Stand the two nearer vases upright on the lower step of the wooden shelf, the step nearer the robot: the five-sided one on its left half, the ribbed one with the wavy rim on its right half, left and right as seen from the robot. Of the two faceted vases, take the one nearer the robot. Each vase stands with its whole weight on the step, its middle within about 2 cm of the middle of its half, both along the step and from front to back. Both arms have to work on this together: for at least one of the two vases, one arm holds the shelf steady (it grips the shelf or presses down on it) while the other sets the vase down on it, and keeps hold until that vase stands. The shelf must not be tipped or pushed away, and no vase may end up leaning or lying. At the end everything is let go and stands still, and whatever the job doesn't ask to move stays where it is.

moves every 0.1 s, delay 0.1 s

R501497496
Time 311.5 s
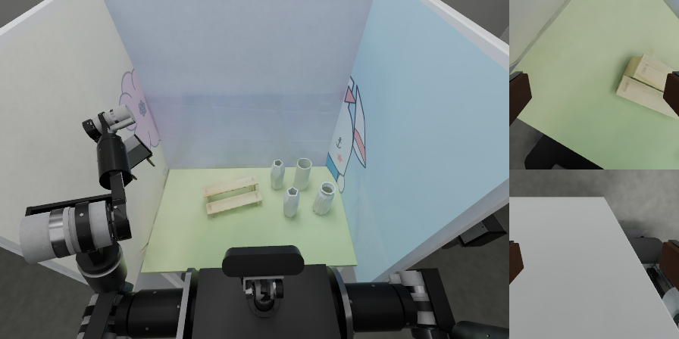C551 R638675329498600501503501400075e609592249 L393674396500596528575481564074e435595303

R503494492501500501500
R506486484503499501500
R508480476505499501500
R507474469507501502500
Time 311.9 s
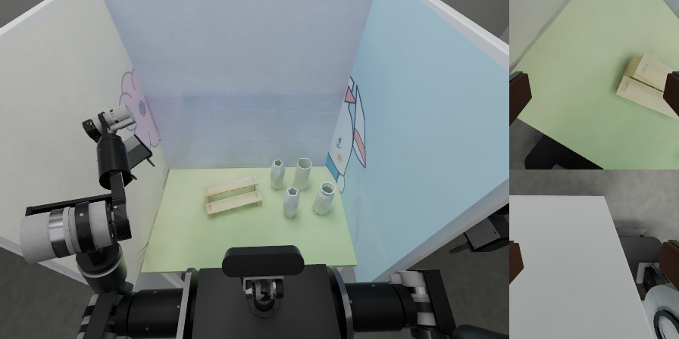C551 R640670324496600504504504400075e610595243 L393674396500596528575481564074e435595303

R505469462508501502500
R501469461509502501500
R497470461510503501500
R491470462510503500488
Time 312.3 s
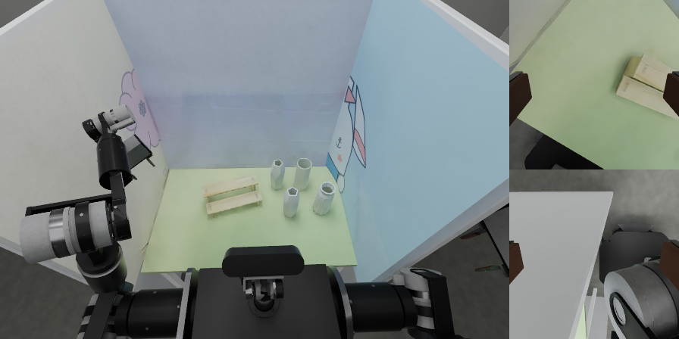C551 R641657307493599515501516401074e607606225 L393674396500596528575481564074e435595303

R485470462511504500488
R479471466511503498483
R475470469510503496486
R469469476509503493482
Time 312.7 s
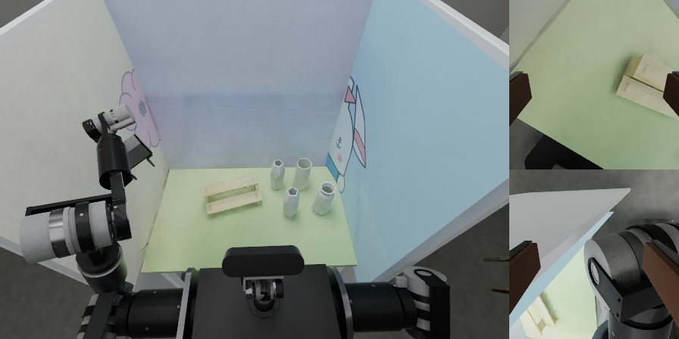C551 R634644291495595531497531405054e598619211 L393674396500596528575481564074e435595303

R465470483508502490485e476523488
R464470492505500487483e481516493
R465471500503498484487
R470474507500497483486
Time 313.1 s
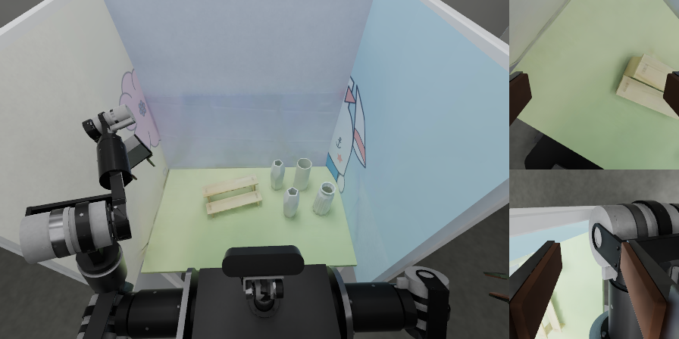C551 R621632285508591540500540408032e588627207 L393674396500596528575481564074e435595303

R476478511498496483489e493493508
R479479514497496483488e502489507
R482481516495496484491
R485482517494496485493
